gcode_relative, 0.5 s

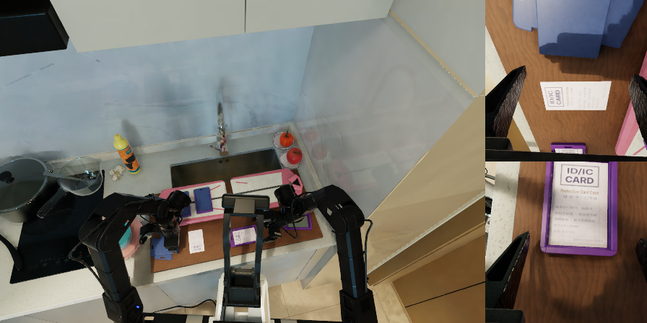R 302 -52 37, -17 73 -66, 97 24 2, 86. L 247 242 65, -1 -1 -100, 99 14 -1, 82. Camera -104 2 1071, 57 1 -82, 4 -100 1

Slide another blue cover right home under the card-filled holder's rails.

T1 G91 G1 X-2.4 Y6.7 Z-4.7 A-0.2 B0.6 C-0.2 S52.2
T2 G91 G1 X-8.7 Y52.6 Z0.0 A0.3 B0.3 C-0.9 S81.6
